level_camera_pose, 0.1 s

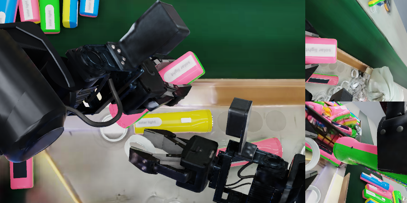R 115 705 86, -88 36 31, 48 65 59, 55. L 149 616 183, 73 63 25, 45 -18 -88, 41. Camera 868, 18 96 22, 98 -19 0
R529676272412536531548565559055 L537654296573563525545482412041

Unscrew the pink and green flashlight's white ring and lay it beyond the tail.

R531681265411538526545557568014 L533660291569570518535489407000
